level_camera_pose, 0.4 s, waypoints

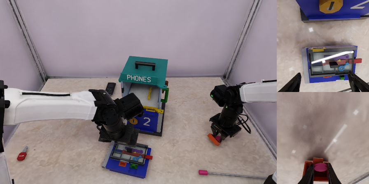R 343 633 449, 0 100 -3, 54 -2 -84, 25. L -60 570 389, 12 97 23, 97 -6 -23, 87. Camera 664, 0 65 76, 100 0 0
R586658362500600497554498416025 L485643347512597523597494477087

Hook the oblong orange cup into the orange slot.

R588659364500600500558500418021 L485643347512597523597494476087
